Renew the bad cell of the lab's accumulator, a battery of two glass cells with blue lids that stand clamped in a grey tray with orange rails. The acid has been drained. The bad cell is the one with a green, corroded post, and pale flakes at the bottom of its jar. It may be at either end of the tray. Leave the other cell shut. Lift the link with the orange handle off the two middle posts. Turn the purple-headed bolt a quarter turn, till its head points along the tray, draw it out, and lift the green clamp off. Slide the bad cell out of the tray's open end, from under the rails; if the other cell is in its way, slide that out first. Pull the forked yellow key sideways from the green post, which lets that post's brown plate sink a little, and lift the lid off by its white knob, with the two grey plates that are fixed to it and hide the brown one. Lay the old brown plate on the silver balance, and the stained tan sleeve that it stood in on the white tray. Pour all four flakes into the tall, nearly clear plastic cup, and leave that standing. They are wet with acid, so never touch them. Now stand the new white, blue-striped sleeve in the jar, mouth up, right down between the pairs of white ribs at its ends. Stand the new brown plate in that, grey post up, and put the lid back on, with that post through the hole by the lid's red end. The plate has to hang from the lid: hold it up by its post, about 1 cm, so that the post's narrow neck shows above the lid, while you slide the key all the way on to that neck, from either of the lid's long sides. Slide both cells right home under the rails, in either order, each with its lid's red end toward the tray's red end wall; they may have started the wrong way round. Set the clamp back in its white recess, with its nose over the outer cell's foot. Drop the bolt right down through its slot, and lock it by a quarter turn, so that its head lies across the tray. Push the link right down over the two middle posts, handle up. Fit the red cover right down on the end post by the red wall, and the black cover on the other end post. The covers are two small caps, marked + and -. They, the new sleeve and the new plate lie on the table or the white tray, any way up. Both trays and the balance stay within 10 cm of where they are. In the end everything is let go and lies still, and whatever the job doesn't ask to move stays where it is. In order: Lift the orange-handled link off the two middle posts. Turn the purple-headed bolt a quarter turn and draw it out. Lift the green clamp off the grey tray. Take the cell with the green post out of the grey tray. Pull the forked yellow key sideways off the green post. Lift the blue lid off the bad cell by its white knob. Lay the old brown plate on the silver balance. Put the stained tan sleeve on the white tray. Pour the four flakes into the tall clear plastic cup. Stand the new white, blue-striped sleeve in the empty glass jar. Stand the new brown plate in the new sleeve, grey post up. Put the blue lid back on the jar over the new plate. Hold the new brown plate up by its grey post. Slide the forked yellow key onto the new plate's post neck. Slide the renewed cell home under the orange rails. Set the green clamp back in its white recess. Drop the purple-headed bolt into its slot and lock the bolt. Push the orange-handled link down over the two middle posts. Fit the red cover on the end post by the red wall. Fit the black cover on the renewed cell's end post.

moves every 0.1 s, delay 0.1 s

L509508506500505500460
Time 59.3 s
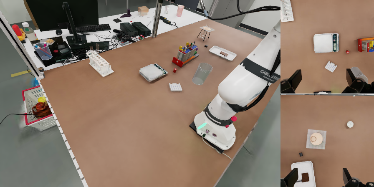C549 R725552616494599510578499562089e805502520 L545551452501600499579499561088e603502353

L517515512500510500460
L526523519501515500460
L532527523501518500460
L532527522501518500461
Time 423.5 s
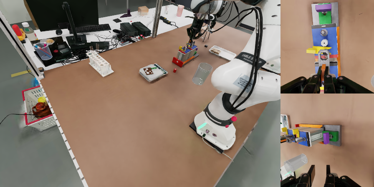C549 R668614541467578446562560550027e780510520 L619626501500600501566501425007e621518388

L502506500
L502507501
L502508501
L502509501
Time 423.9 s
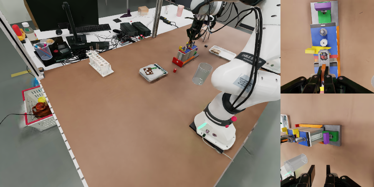C549 R668614541467578446562560550027e780510520 L619627501500600501566501425007e621519389

L502508501
L502509501
L502509501
L502508501
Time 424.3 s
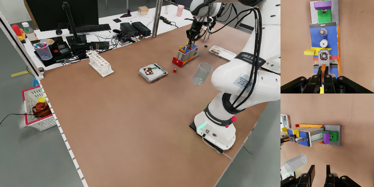C549 R668614541467578446562560550027e780510520 L619630501499600500566501425007e622520390

L502509500
L501509500
L501508500
L501509500
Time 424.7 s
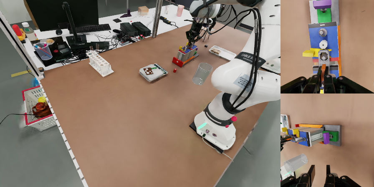C549 R668614541467578446562560550027e780510520 L619632501499600500566501425007e622520391

L501510500
L501509500
L501509498
L500509497
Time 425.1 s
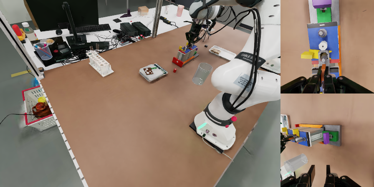C549 R668614541467578446562560550027e780510520 L619634502499600500566501425007e622521392

L500507497
L500507497
L500507497
L500507497
L500507497
L500507497
L500507497
L500507497
L500505497501500498520
L500504497501500498520
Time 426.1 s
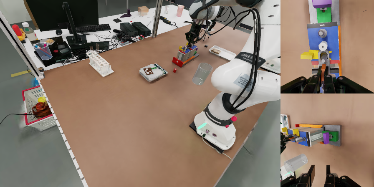C549 R668614541467578446562560550027e780510520 L619634502499600500566501425008e622521392

L500502497501500498520
L501500497501500498511
L502500497
L503500497
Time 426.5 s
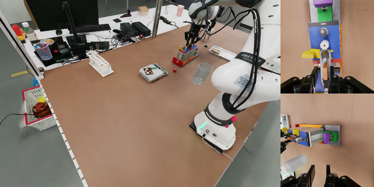C549 R668614541467578446562560550027e780510520 L618634502500600500566501425028e622521392

L504491497
L504483497
L501472493
L498463489
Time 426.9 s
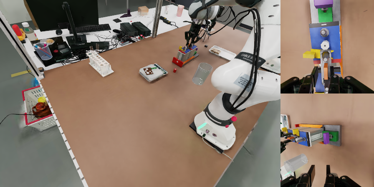C549 R668614541467578446562560550027e780510520 L618632503500600502566501425028e621520391

L490464475
L483469463
L484480463
L481490456498500501514
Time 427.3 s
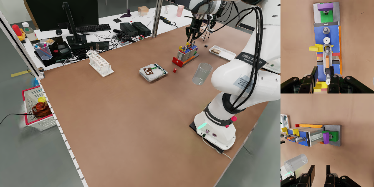C549 R668614541467578446562560550027e780510520 L615623500502600503566501425028e619516386

L478496451498501501514
L476499448498501502512
L474504448
L474509448
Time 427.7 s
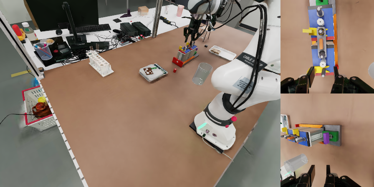C549 R668614541467578446562560550027e780510520 L609624489502600501566499425042e617511379

L476512451
L478518453
L479523455
L481526457
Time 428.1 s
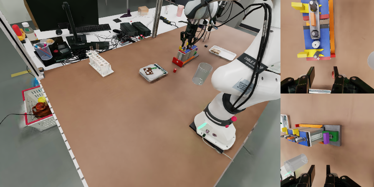C549 R668614541467578446562560550027e780510520 L601629478502600500567499425042e614508374

L481529459
L482530460
L482531461501502501500
L485531464
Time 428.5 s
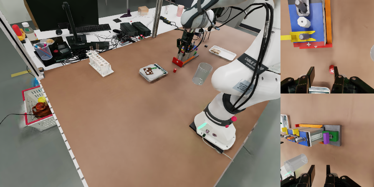C549 R668614541467578446562560550027e780510520 L595639469501600500566500425042e613507372

L488528469
L491525474
L494521480
L497515486
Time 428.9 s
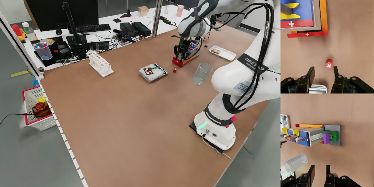C549 R668614541467578446562560550027e780510520 L591647462500600501565500424042e612507372

L498514490
L499514492
L500514493
L500513493
